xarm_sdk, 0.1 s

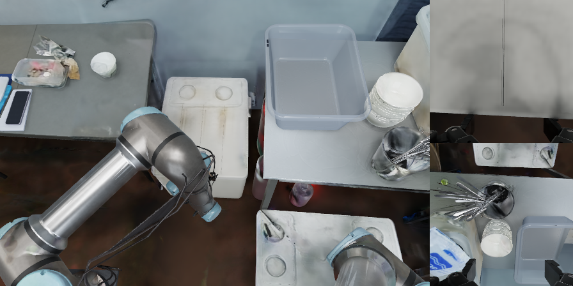R 371 -463 1218, 48 -2 -87, 2 100 -1, 88. L 523 157 367, 15 13 -98, -2 -99 -14, 87. Camera 6 -1 1728, 46 6 -89, 3 -100 -5
right.set_servo_cartesian([371.0, -462.8, 1218.2, -179.3, 29.0, 179.1])
right.set_gripper_position(850)
left.set_servo_cartesian([522.7, 157.2, 367.3, -171.9, -8.2, -2.6])
left.set_gripper_position(848)

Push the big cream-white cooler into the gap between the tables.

left.set_servo_cartesian([532.4, 155.1, 370.3, -172.1, -8.9, -2.5])
left.set_gripper_position(850)
